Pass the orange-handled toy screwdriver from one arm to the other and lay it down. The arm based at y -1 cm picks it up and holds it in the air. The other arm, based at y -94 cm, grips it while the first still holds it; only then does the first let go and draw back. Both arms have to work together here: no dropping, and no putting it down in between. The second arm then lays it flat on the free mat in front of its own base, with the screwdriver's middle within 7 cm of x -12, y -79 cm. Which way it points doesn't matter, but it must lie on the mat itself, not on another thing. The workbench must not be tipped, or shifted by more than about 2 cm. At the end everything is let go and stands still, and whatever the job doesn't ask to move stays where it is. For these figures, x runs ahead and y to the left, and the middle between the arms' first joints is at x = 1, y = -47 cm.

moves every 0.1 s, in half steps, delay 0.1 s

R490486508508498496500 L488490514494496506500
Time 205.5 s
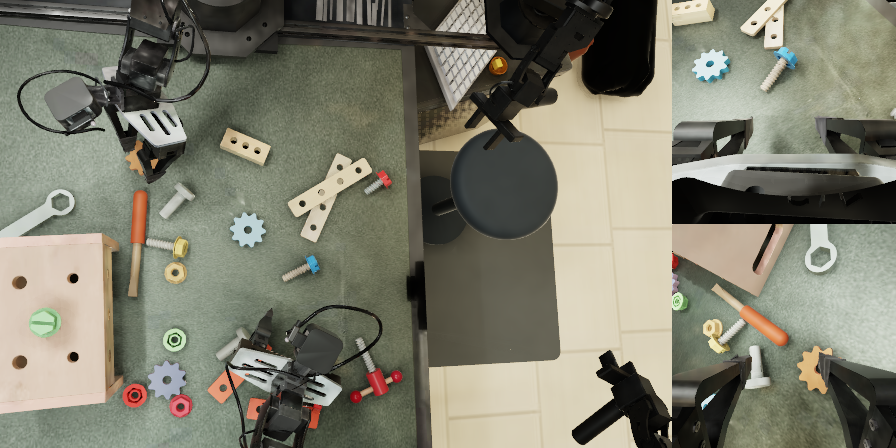C576 R472701295482582446552461424057 L526708241519572567409487539058

R480472515516498490500 L475480527488492510500
R463452519527498481495 L455466557475484519492
R457440521535498475495 L440458578463478527492
R455444525539496471494 L422464590455472531492
R455452525543494471500 L415468596451466531500
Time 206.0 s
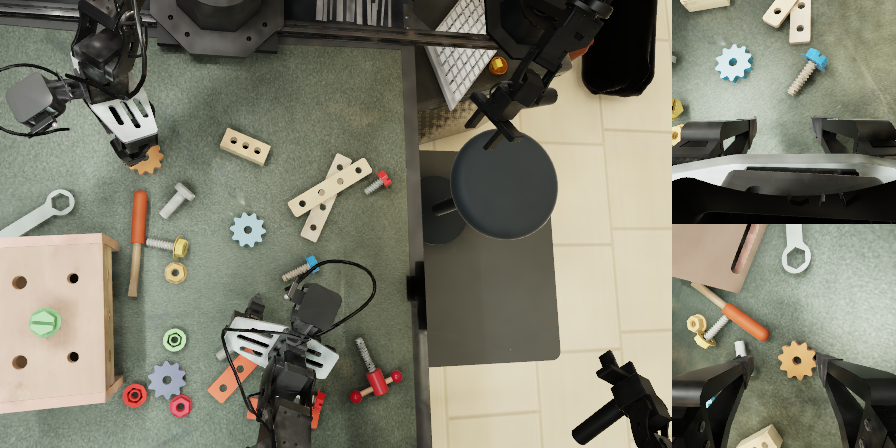C576 R466695301493593464550472418052 L519705249503585552408481535050

R453458527543492471495 L407474604455460529494
R449460529543492471500 L403476612457456527495
R445466531541492473500 L405482610471458519493
R443470533539492475500 L407482604486460514495
R453476527528494483495 L428480580498470508494
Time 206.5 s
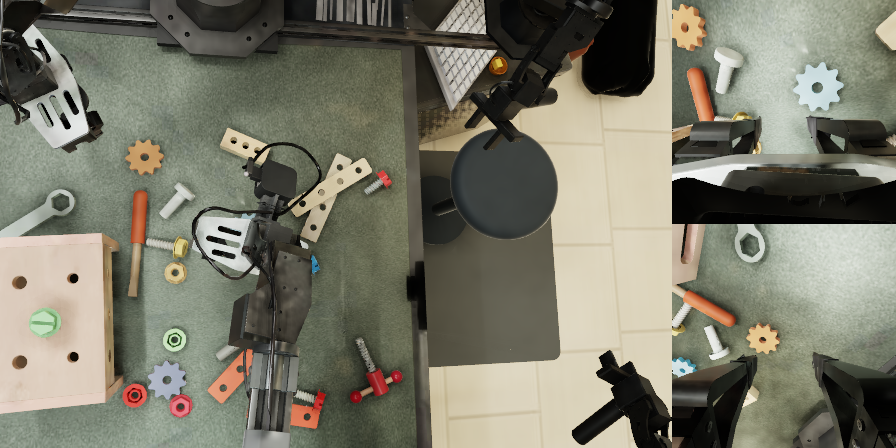C576 R456688308517599497549489414047 L500705271474595517406471517041

R461480521518496488495 L448476559504478504500
R478484507508496496500 L475474535508488500500
R488488500 L491472522508494500500
R494490494 L496470514508496500500
R494492494 L496470512508496500500
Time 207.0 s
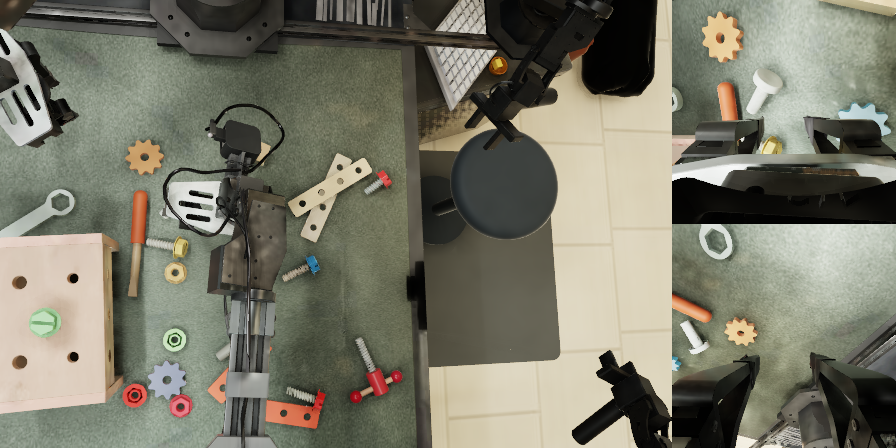C576 R450686312524597509550496413043 L492706279470595512405469508036

R496490494 L496470512508498500500
R496492496 L496470512508498500500
R498494496 L496472510508498500500
R500496498 L496478508506498500500
L496478506
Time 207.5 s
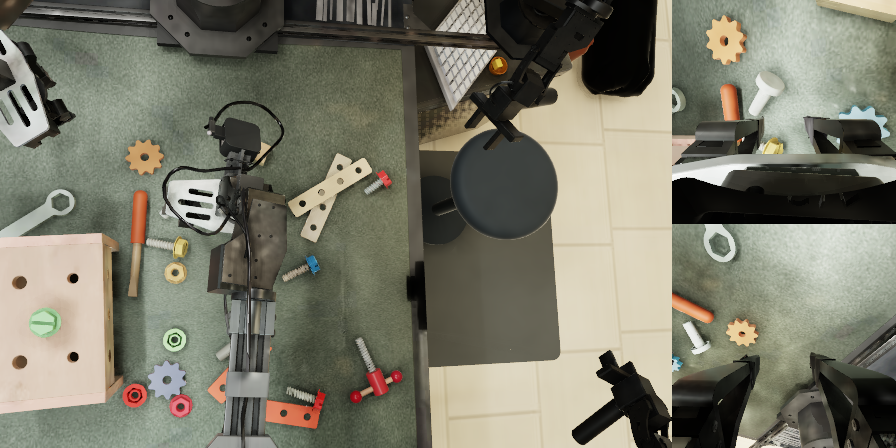C576 R450685311523597509550495414043 L492705280469594513405468507036

L498482504
L498484502
L498488502
L498494500
hold
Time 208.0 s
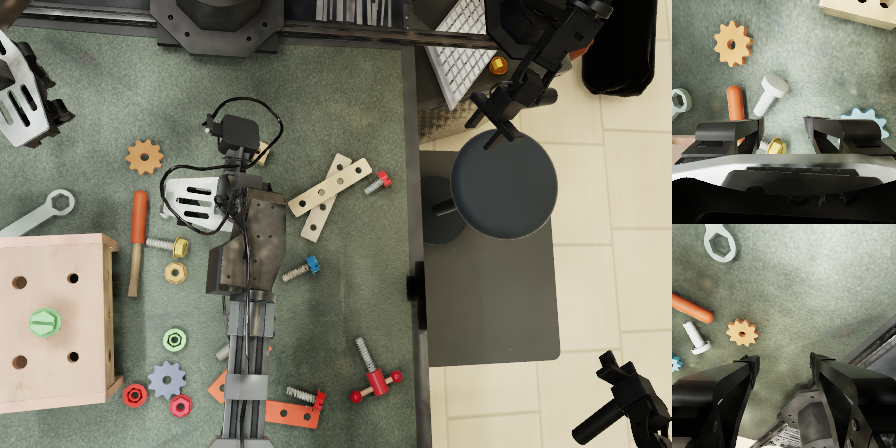C576 R450685311523597509550495414043 L491703280469594514405468506036

hold
hold
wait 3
L478498499498500496500
L456494503498500490500
L424494508499500476500
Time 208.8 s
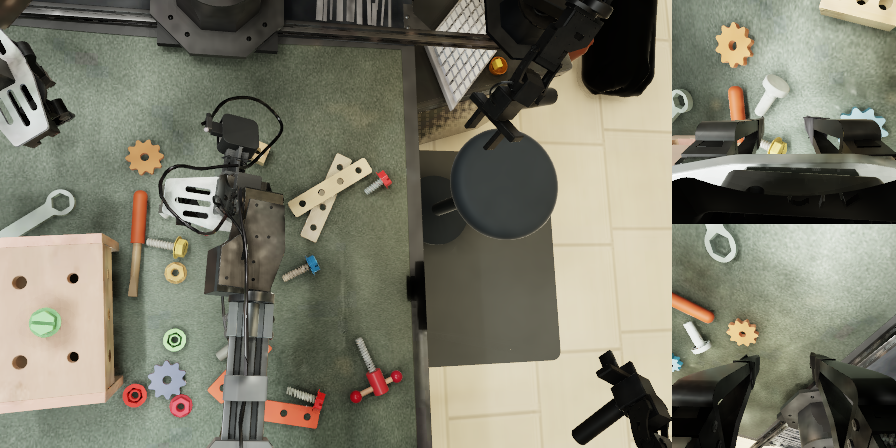C576 R450685311523597508550495414043 L490702280472595514405471507036

L400496511499498466500
L408526510499498470500
L428562504497498478500
L470578505496502488500
L498578506498504494500
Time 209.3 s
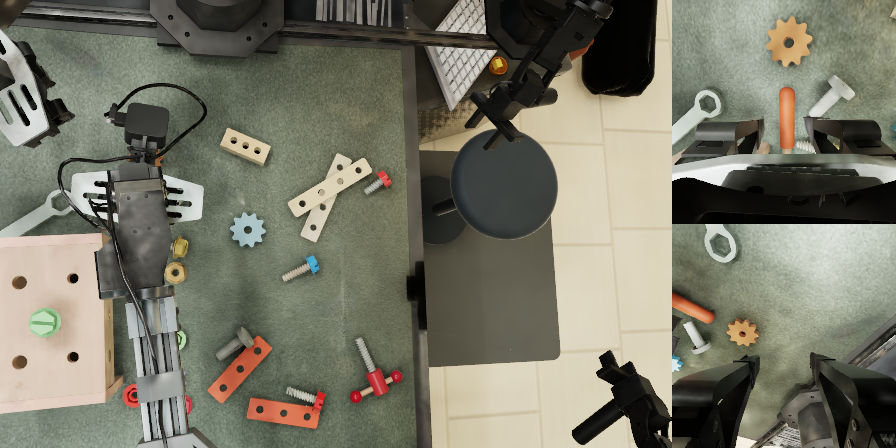C576 R450685311523597508550495414043 L471702281487598514401487503036

L506572504
L506574498494504498500
L504564494492502498500
L504556494494502498500
L504544494494502498500
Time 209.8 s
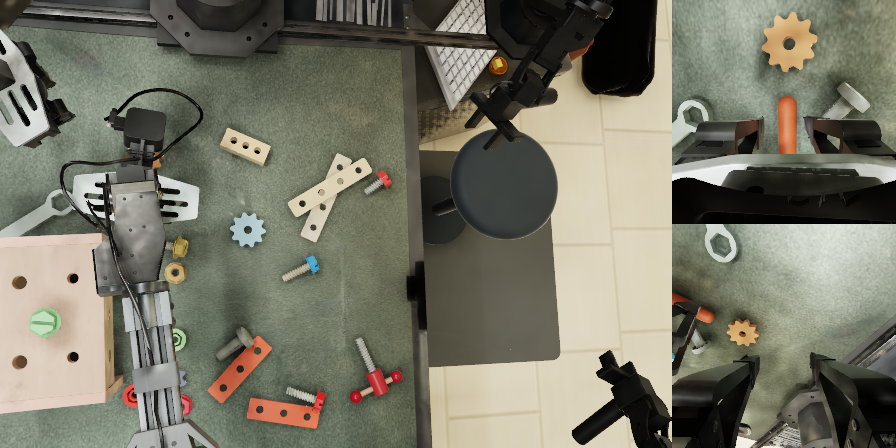C576 R450685311523597508551495414043 L470710283489598516401488504036

L506540492494502498500
L506536492494502498500
L506534492494502498500
L504530492494502498500
L504530494494502498500
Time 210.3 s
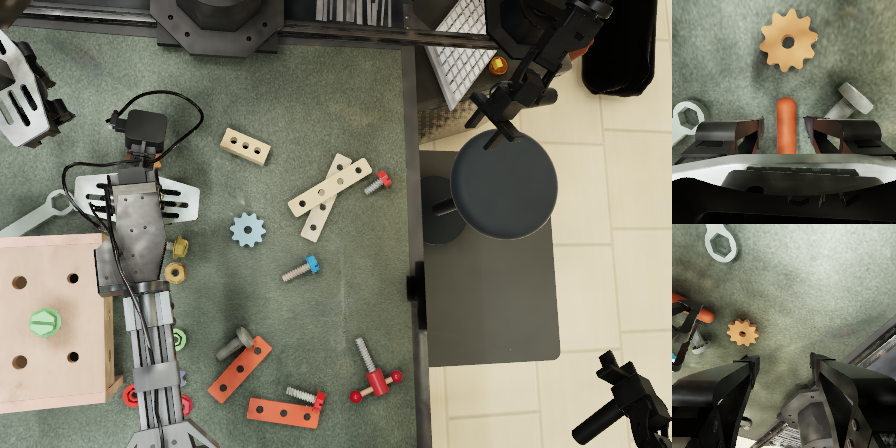C576 R450685311523597508551495414043 L470712283489598516401488504036

L504526494
L504516496
L502508500
L502508498
L502508498
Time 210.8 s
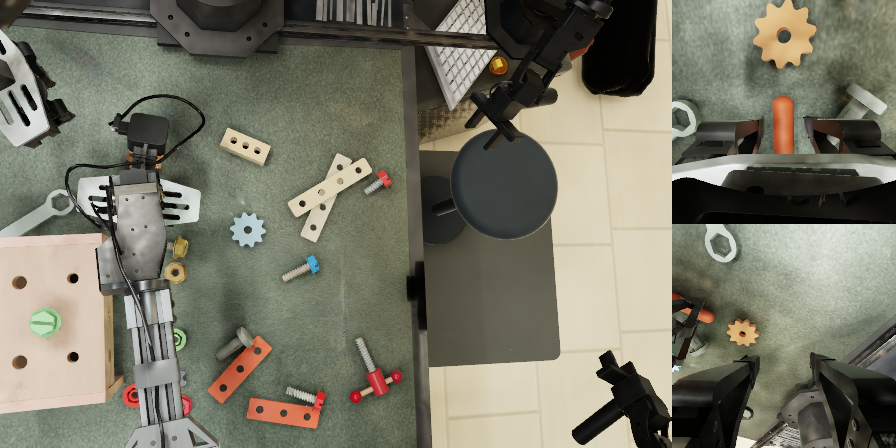C576 R450685311523597508551495414043 L471714282490598514401489505036

L502508498
L502506500
L502506500
L502506498
L502506500
L502506500
L502508498
L502506498500500500464
L502506500500500500464
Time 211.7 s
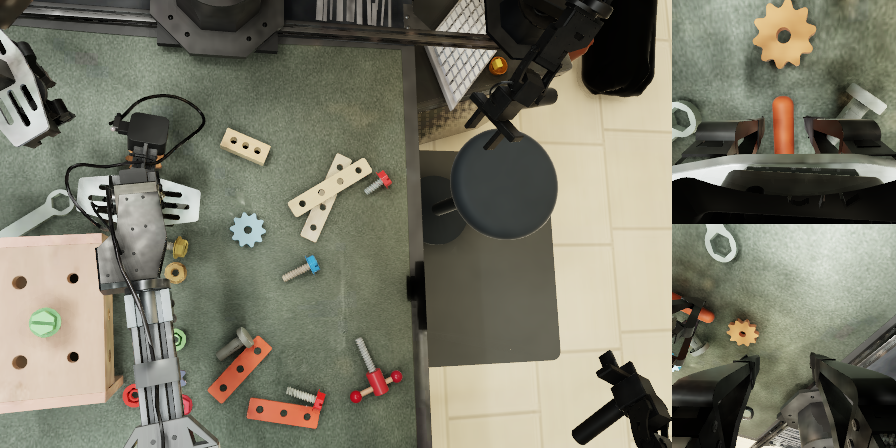C576 R450685311523597508551495414043 L471714283490598514401489505029

L496504498498500502478
L498504498498500500482
L500504498498500500482
L500504498500500500482
L498506498
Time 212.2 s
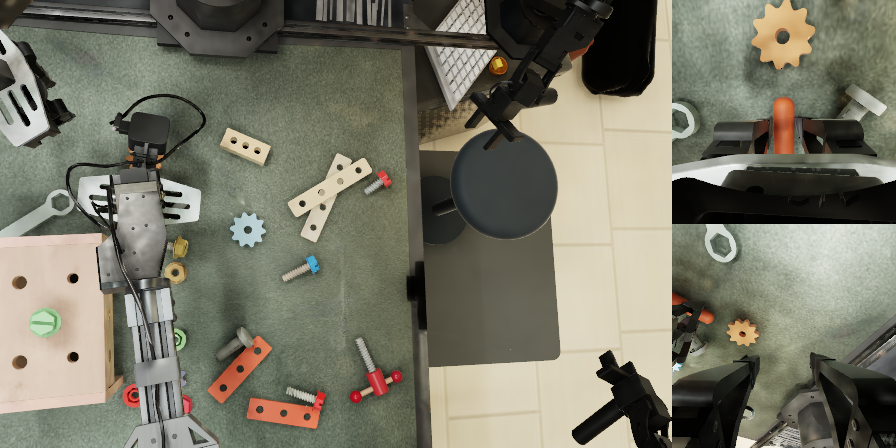C576 R450685311523597508551495414043 L471715283490599514401489506019

L498504498
L498504498
L498504498
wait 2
L498504498
L498504498
L498504498
L498504498
L498504498
hold
L498504498
L500482498
L502460498
L518422494
L534384497
L554366503506528500490
L570364508510552498490
R510490488 L580384502510564496490
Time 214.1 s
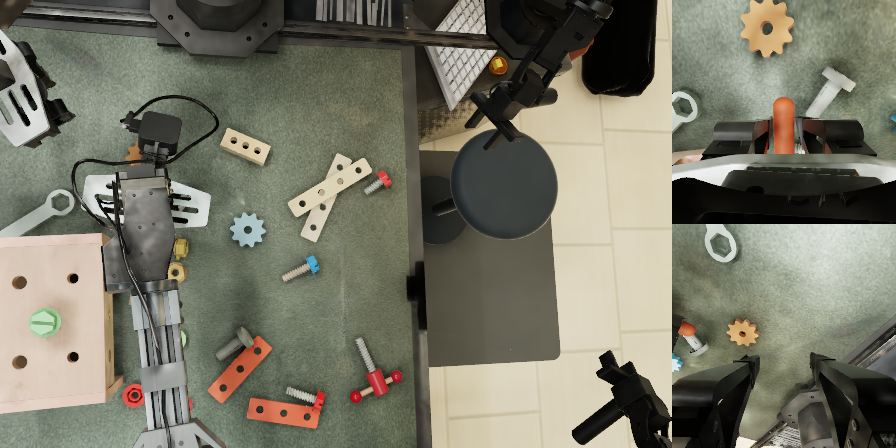C576 R450685311523597508551495414043 L476705279492599509402491516019

R523480479 L584400498510566494490
R549472451 L592416488506568494490
R568466428 L598426483506568494490
R582468412 L617432477506566494490
R588472406 L633436473506564494490
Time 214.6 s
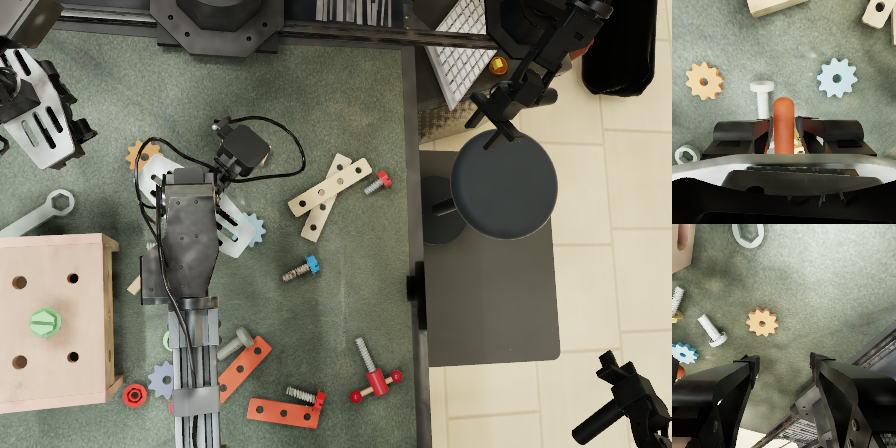C576 R459682304524597510551496414043 L494694277502599510423495563019

R591476404 L631446473506552496490
R591482402 L623452473506540496490
R589486402 L589458478506526496490
R587488400 L560460486506516496490
R587490398 L526464493506506498490
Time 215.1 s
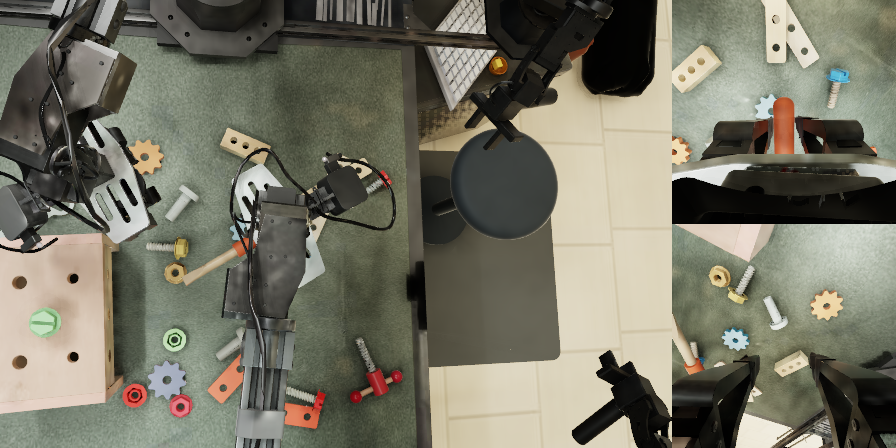C576 R479677283523597509551496414043 L517690272507599508448497585019

R587492398 L510464498506502498490
R578496406 L508464498506500498490
R568498414 L508464498506500498490
R546498435 L506464500506500498490
R529498453 L506464500506500498490
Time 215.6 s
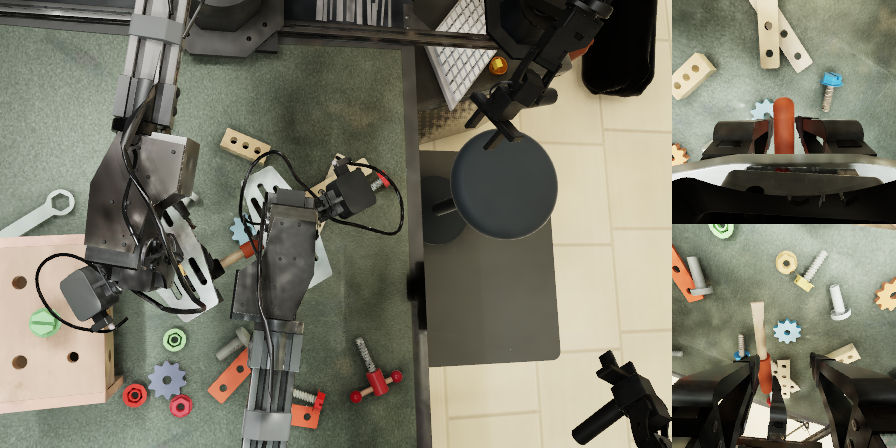C576 R496677264523597509551496414043 L519690271508599508449497586019

R513496472 L506470500506500498490
R504496484 L506482500
R502494490 L506490500
R502494492
R502494492
